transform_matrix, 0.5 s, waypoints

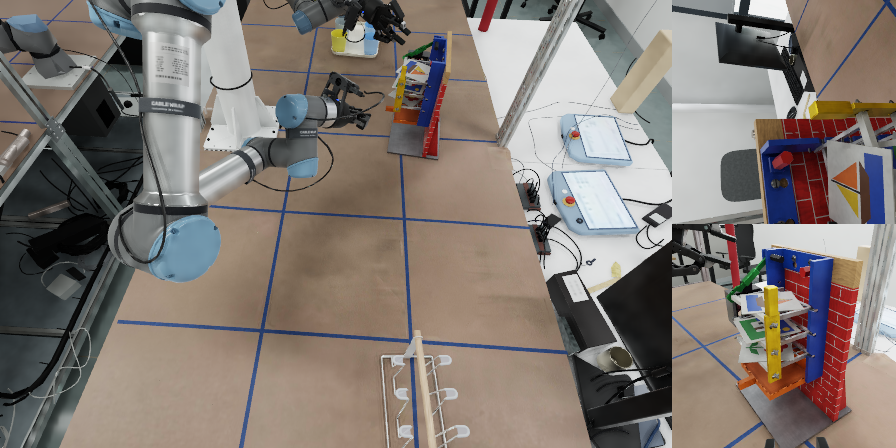R 440 -236 276, 58 65 -50, 74 -67 0, 32. L 560 46 364, 79 -51 -35, -29 19 -94, 35. Camera 403 -1124 972, -2 58 -82, 100 6 1
right matrix: 0.336 0.743 0.578 0.440 0.369 -0.669 0.645 -0.236 0.867 -0.003 -0.499 0.276; gripper: 0.032
left matrix: -0.545 -0.291 0.786 0.560 -0.838 0.186 -0.512 0.046 0.003 -0.938 -0.346 0.364; gripper: 0.035

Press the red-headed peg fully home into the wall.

right matrix: 0.334 0.743 0.581 0.440 0.361 -0.670 0.649 -0.235 0.871 -0.007 -0.492 0.276
left matrix: -0.546 -0.290 0.786 0.560 -0.838 0.184 -0.514 0.049 0.004 -0.939 -0.343 0.365; gripper: 0.034
